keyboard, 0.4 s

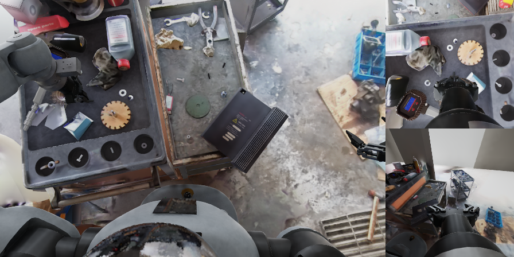R 447 688 191, -27 57 77, 94 -2 35, 102. L -355 868 323, 11 99 2, 12 0 -99, 7. Camera 868, 0 97 25, 100 0 0

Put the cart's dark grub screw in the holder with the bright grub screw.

L> a1 r8 x7
